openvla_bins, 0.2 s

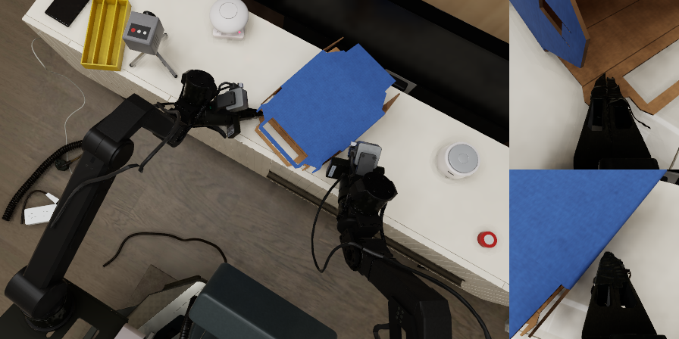R 217 -50 799, 19 -78 59, 98 21 -4, 0. L 14 -132 896, 91 -3 40, 10 98 -15, 0. Camera 869, 0 -18 -98

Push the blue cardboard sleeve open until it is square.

126 124 128 128 128 128 0 128 128 128 129 127 128 0
